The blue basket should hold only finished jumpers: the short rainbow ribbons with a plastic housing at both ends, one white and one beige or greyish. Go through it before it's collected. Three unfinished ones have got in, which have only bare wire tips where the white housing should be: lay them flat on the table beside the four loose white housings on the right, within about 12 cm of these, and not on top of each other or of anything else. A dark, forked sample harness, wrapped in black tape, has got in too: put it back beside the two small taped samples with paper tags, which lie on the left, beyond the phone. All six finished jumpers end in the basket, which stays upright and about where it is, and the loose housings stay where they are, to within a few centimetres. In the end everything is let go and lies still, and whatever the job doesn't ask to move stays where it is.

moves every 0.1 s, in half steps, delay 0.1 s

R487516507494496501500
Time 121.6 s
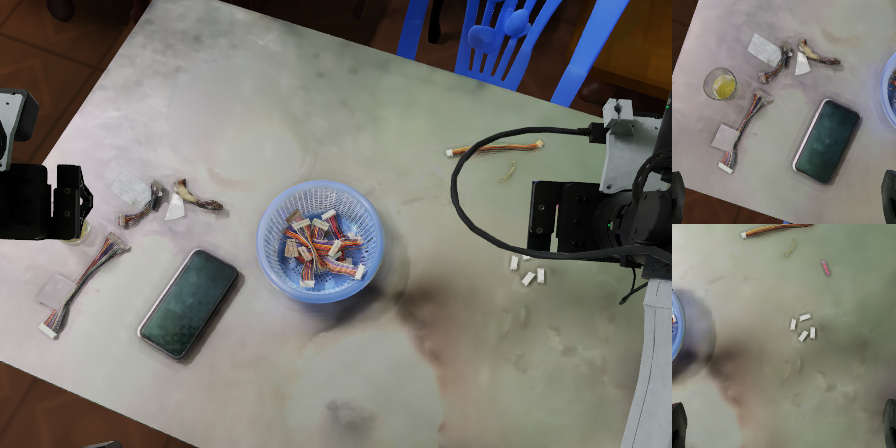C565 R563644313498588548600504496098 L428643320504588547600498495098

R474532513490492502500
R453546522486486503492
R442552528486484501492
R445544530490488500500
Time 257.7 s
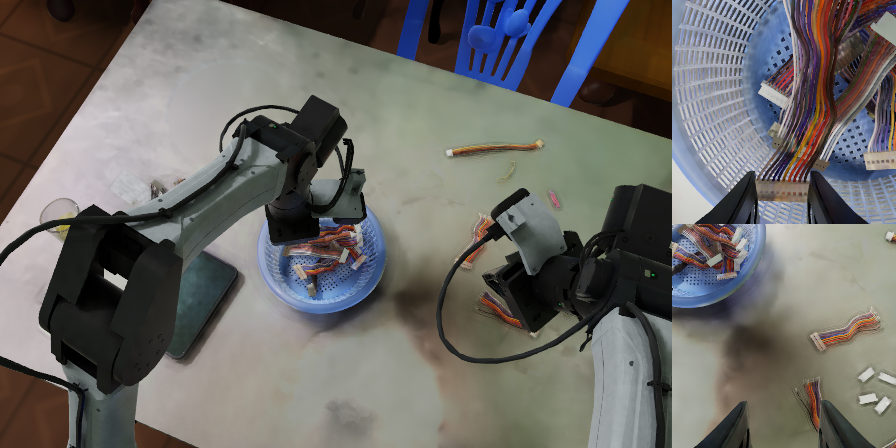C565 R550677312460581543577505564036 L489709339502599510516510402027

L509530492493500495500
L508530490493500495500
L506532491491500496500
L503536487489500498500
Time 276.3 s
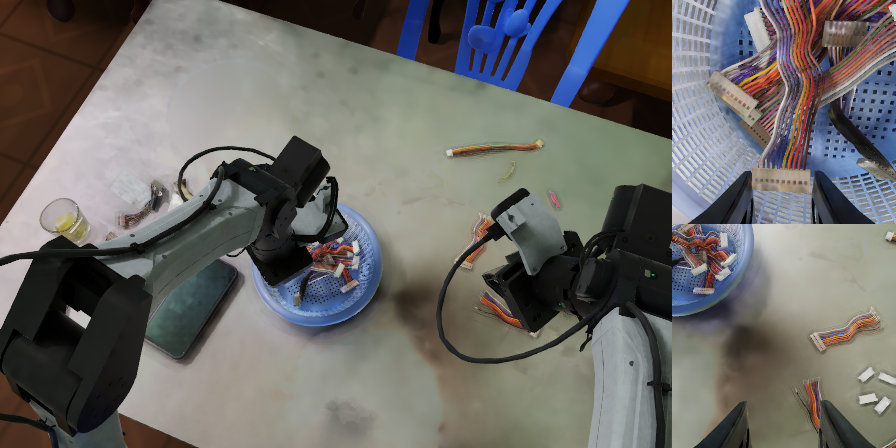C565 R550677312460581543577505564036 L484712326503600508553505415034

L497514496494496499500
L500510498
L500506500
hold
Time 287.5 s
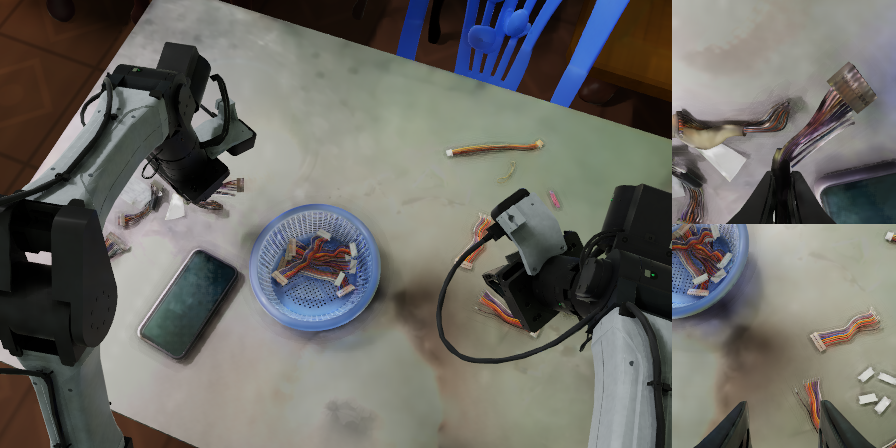C565 R550677312460581543577505564036 L454704352506600504572498430009

L457508570512520489500
L459508568512520489500
L460510565510520490500
L463512559510520490500
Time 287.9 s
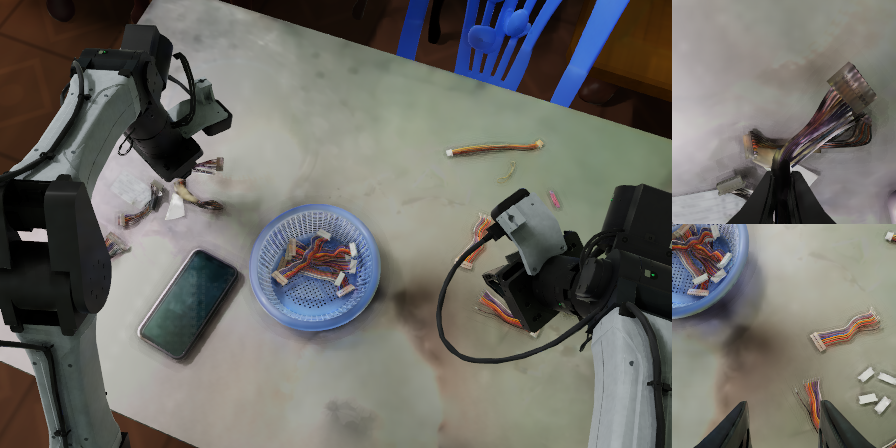C565 R550677312460581543577505564036 L446706363511599508566498425009

L470512551509518492500
L480508533505514493500
L489510527505512493500
L492512522505508495500
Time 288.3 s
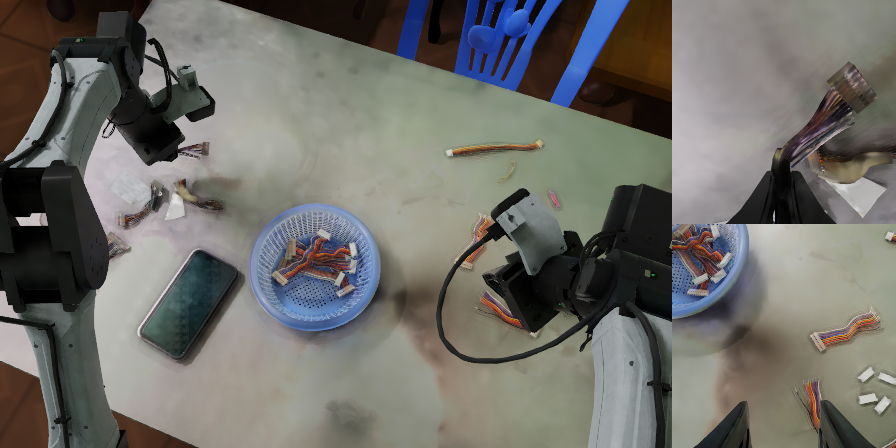C565 R550677312460581543577505564036 L440709371515598510561499421009

L491516518503506495500
L491514514501504496500
L493512516503504495500
L495508513503504495500
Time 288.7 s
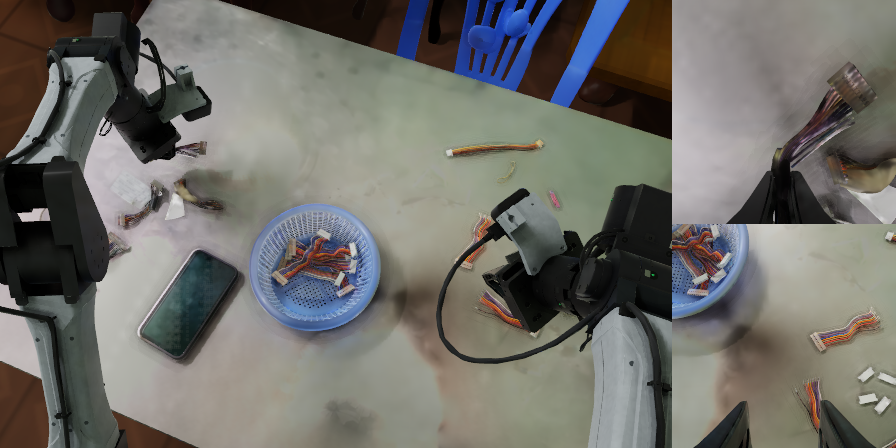C565 R550677312460581543577505564036 L438712373516598510559498419009

L496508511
L496508511
L496510511
L498506509
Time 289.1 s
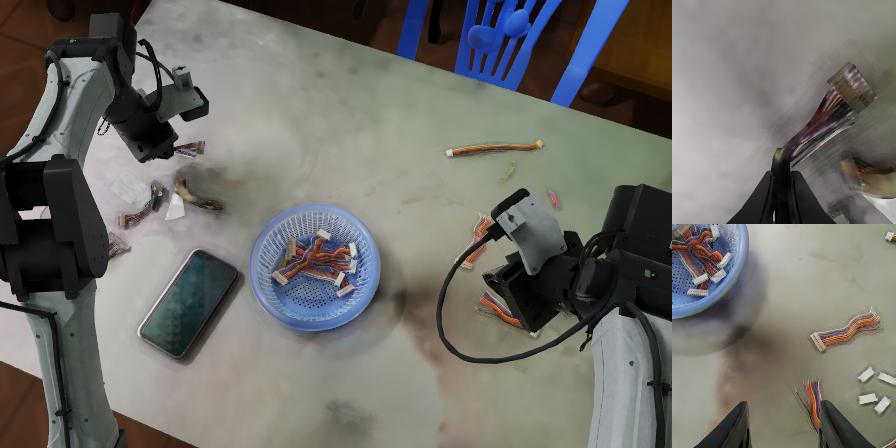C565 R550677312460581543577505564036 L437713374517598510558498418009

L499502506
L501498506
L503498505
L503498505
L501498504
L501498504
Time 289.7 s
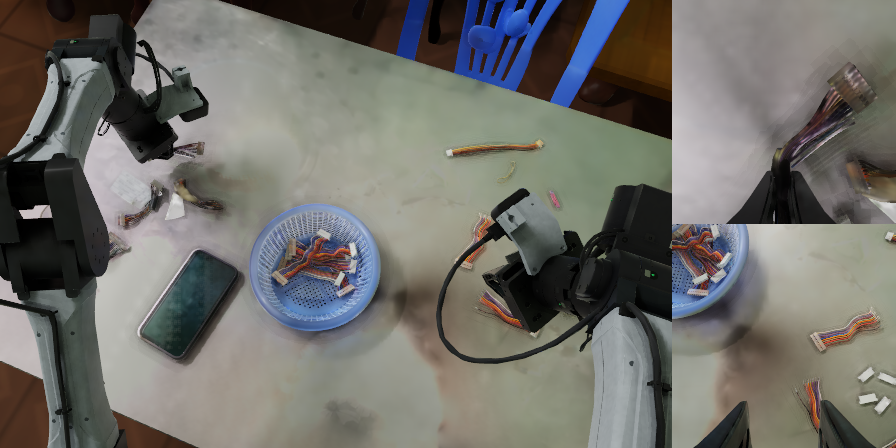C565 R550677312460581543577505564036 L437714374518598509557497418009

L501498504
hold
hold
hold
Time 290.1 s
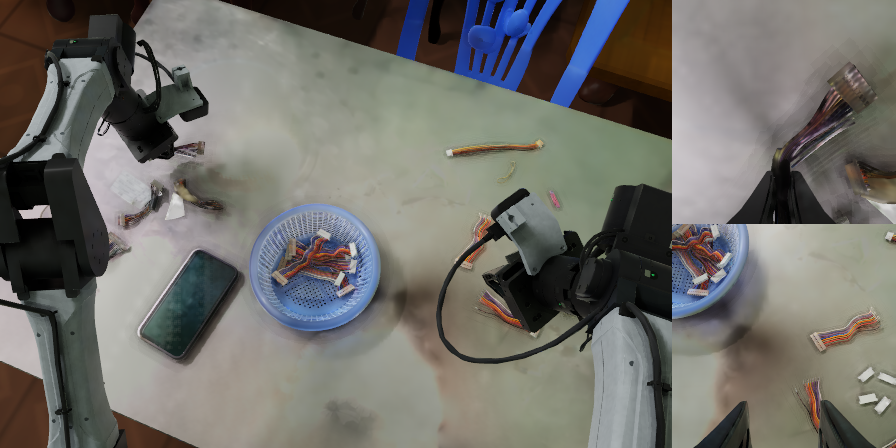C565 R550677312460581543577505564036 L437714374519598510557497418009

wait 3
L500502500
L500504500
L500512500
L500518498
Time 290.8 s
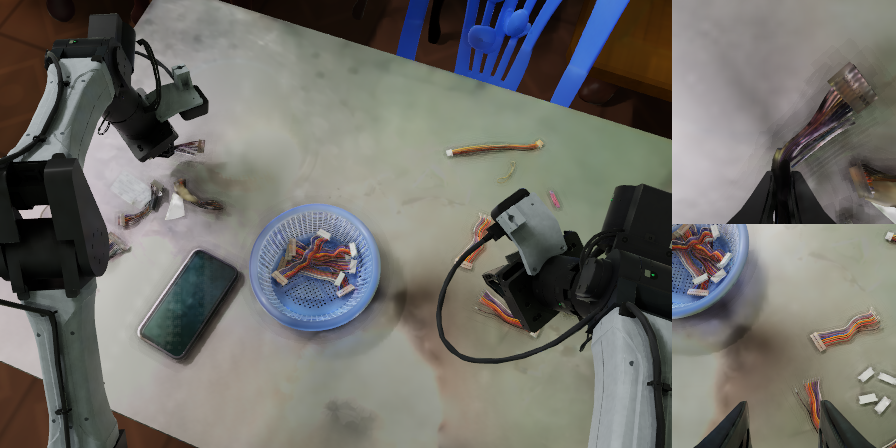C565 R550677312460581543577505564036 L437714375519598511557498418009

L501520494
L502526489
L501534485
L501536484494500499500
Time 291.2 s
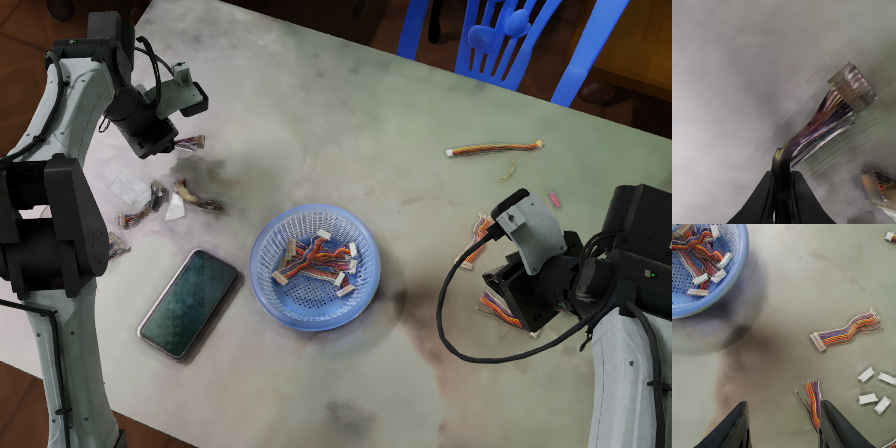C565 R550677312460581543577505564036 L437714377518597514557501418009

L502536479492500500500
L502532479490500500500
L502526481492500500500
L500524482492500500500
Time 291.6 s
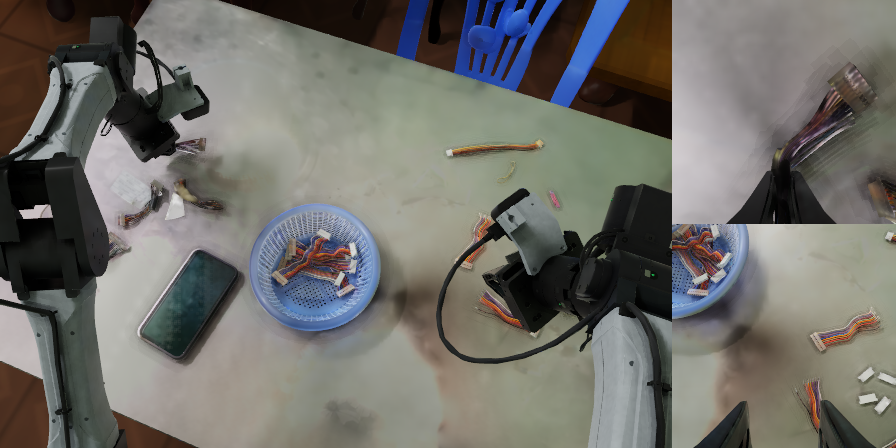C565 R550677312460581543577505564036 L437716377518597514557501418009

L502524481492500500500
L502524481492500500500
L502522481492500500515
L501518485494500499515
